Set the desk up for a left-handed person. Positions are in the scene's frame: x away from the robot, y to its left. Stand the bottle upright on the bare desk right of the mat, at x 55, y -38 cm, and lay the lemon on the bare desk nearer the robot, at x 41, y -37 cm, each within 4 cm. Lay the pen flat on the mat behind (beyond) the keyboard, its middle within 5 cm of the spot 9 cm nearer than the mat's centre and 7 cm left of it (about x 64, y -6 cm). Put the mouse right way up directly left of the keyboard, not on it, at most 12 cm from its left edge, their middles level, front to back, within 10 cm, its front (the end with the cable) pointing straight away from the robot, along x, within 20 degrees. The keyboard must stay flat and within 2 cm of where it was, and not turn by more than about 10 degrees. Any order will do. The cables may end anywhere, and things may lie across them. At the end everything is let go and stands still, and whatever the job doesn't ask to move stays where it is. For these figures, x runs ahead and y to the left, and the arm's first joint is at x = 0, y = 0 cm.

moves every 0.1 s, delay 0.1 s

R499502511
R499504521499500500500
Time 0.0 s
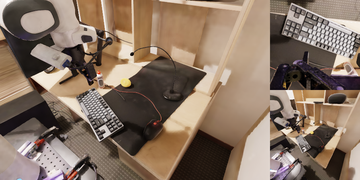C541 R450591366500599511417494556088e378489270

R498506536
R498508547498501501500
R499507545
R499508549498502502500
R500508551498502502500
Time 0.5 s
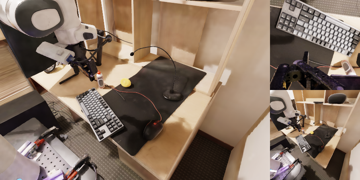C541 R449594376502600509416497554088e383486277

R499508554499502502500
R498506542499502502500
R498506543499502502500
R498506545499503502500
R498505551500503502500
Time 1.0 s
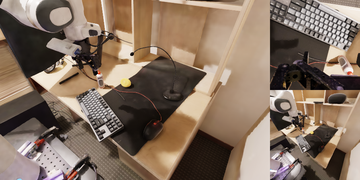C541 R449597390501600506416498554088e392483292

R498504541
R499506543500502501500
R499507545499502501500
R498507550
R499505540
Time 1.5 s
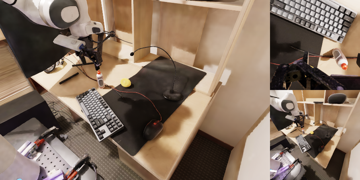C541 R447599405500600505416498554088e398484304

R501506542498502500500
R502507543497502500500
R502507547497502499500
R503506536497501499500
R503512536496501499500
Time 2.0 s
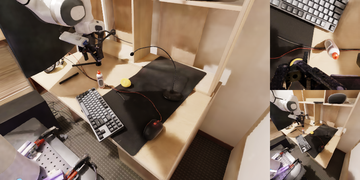C541 R446602420499600504416497555088e404486316

R503515533496501499500
R503516533496501499500
R503513526496501498500
R504514519497502498500
R504514513498502498500
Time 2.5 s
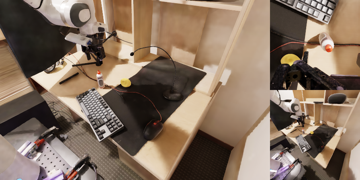C541 R445608431498600502416498555088e409491327

R504513509
R504511508
R504509508
R504506507
R504505506
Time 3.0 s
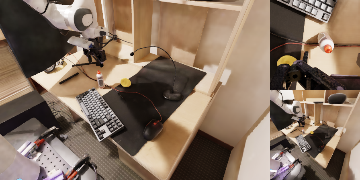C541 R445614433498600500417498555088e412494332

R505506505
R505507505
R505508505
R504506504
R504503504
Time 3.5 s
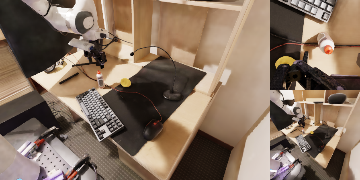C541 R445617434498600500417498555088e412494333

R504500503
R504498503
R505498503
R505498503
R505498503
R505498503
R504498503
R503498503
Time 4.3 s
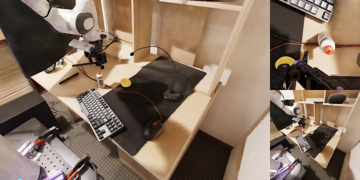C541 R446617434499600500417499555088e413495334

R502499502
R502499501
R502499501
R502499501
R502499501
R502500501
R502500500
hold
R501511501
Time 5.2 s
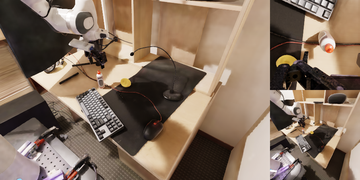C541 R446617435500600500417500556088e413495335

R501521501
R501535501500500500492
R501546500499500500492
R502548499499500500488
R502547498499500499495
R502536498500500499495
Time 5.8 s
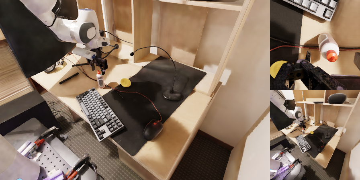C541 R446630436499600500417499556078e415499340

R501526498
R501513498
R502504498
R502499498
R502497498
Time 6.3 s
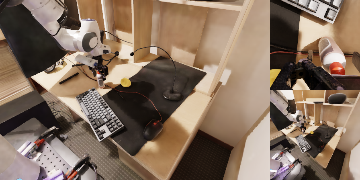C541 R446639436499600500417499555075e418503344

R502497498
R503497497
R503497497500501499460
R503497497500501499460
R502497498500501499460
R502497498500500499460
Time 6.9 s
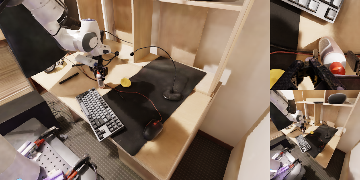C541 R446639436499600500417499556050e418503344

R502497498500500499460
R502498497500500499460
R502498497500500499460
R502498497
R502498497
R502498497
R502498497
R502490497
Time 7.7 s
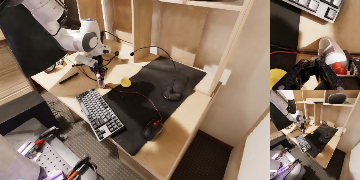C541 R446639436499600500417499556041e417503344

R501482497
R500467498
R498454497
R497448495
R496447495
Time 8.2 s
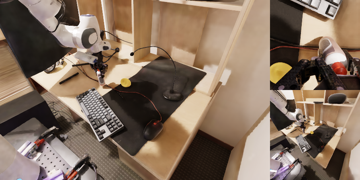C541 R447632437501600501417500556041e416501342

R495462496
R494478496
R493491497
R492498498499500503490
R492500498499500503490
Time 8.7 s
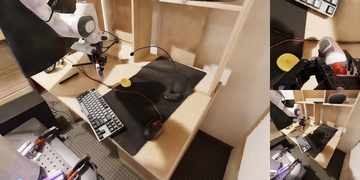C541 R448621436503600501417502556041e413496336

R492500498499500503490
R493500498499500503490
R493500498499500503490
R493500498499500503490
R493500498499500503490
R493500498499500503490
R493499499499500503490
R493499500
R495498501
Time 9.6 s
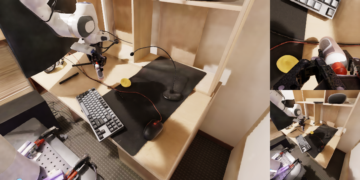C541 R447621435502600500417502556041e413496336

R496498501
R497498501
R497498502
R497498502
R497498502
R497498502
R497498502
R498498501
R499498501
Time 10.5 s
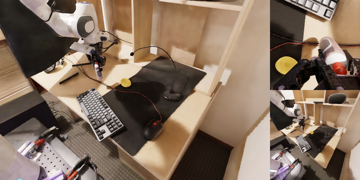C541 R446621435501600500417501556041e413496336

R500498501
R501498501
R501498501
R501498500
hold
R512498491500501500490
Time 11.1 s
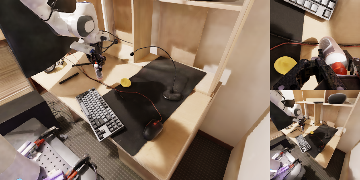C541 R446621436500600500417500556041e413496336

R523496483
R533495474500503500490
R539494467500503500490
R538494464500503500490
R536495462500503499490
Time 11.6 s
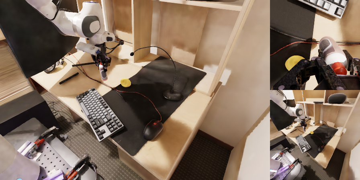C541 R456620431499600500418500558041e415496334

R534496462500503499490
R533498462500503499490
R524499470
R525499470501503499490
R527499469501503499490
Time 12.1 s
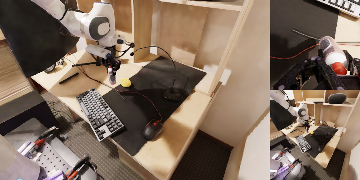C541 R469619420499600499421500561041e417494330

R532499466501503499490
R527500471
R528500471501502499490
R529500471502503499490
R532500468502503499490
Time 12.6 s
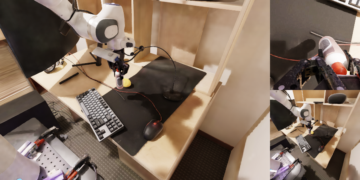C541 R481619410499600499423500563041e420494327

R527500472501502499490
R528500471501502498490
R529500471501503498490
R532500469501503498490
R527500474501503499490
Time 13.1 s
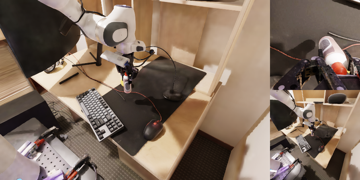C541 R492619400499600499425500566041e422494325

R529500474502503499490
R532500474502503499490
R536500472501503498490
R532500478
R533501478
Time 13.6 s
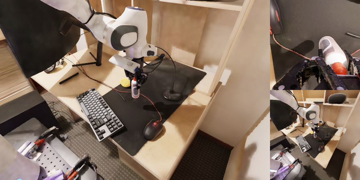C541 R503618390499600499427499569041e425494323

R535503478501502499490
R539504475500503499490
R535505478
R536506477499503500490
R536506477
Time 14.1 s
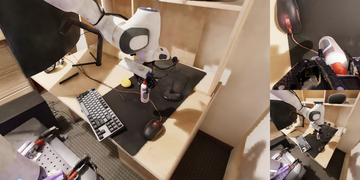C541 R515617380500600500429500571041e428494321

R540506474500503500490
R534505479
R536505477499503500490
R536505476
R540505474499503500490
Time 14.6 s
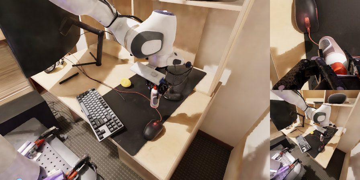C541 R526617372500600501432499573041e433497320

R535506478
R536507477499503499490
R537507476
R541507473499503500490
R534506477
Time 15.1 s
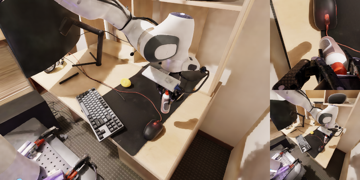C541 R538617363500600501434500575041e438500320

R535513477
R535520477499503500490
R533523479
R526532484
R519536490
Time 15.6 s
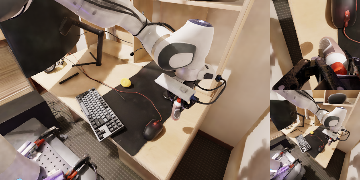C541 R549621354499600501437499577041e445505320

R513536496
R511529499
R509524499
R509520499
R508518500
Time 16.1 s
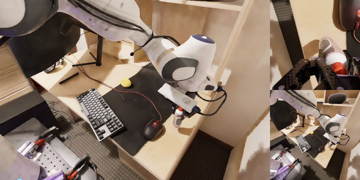C541 R551631352498600500437498578041e450510321

R507517500
R507514500
R507514500
R507514500
R507515500
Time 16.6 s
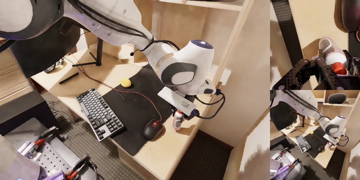C541 R551635352498600500437499578041e451512322

R507514500
R507512500
R507509500
R507507500
R507506500
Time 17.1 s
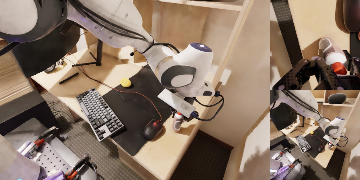C541 R551637352498600500437499578041e452513322

R505506500
R504505499
R502503499
hold
hold
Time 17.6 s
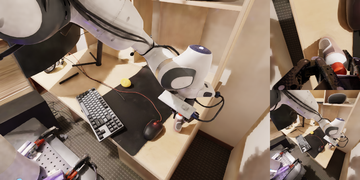C541 R552639352500600500437500578041e453514323

hold
R501499499500500500537
R500499499500500500537
R500499499500500500537
R500500499500500500530
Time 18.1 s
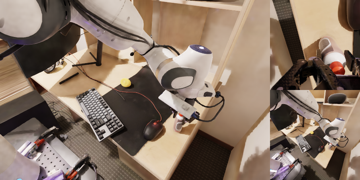C541 R553638352500600500437500578054e453514323

R499501499500500500517
R499501499
R498501499
R498501499
R498501499
R498501499
R498501499
R498501499
R498501499
R498490499
R498479499
R498461499500500500506
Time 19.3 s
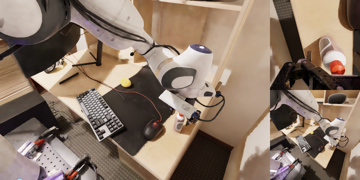C541 R553638353500600500437500578078e453513323

R497445499500500500506
R490435504499499501510
R483431509498498501505
R474448519497492501505
R468466526497487501500
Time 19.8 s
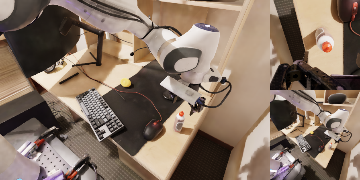C541 R553620356501600503436498577088e448507321

R466483526496485501500
R464496526495484500500
R463501524494484500500
R463502525495484499500
R472500516495488499500
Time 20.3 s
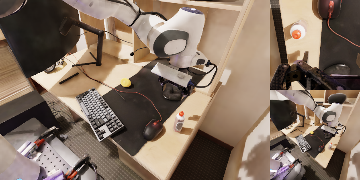C541 R542615370499600504423497564088e442503322

R473499517496487498500
R472498518496486498500
R469498523496485497500
R474498516496488497500
R473498518496488497500
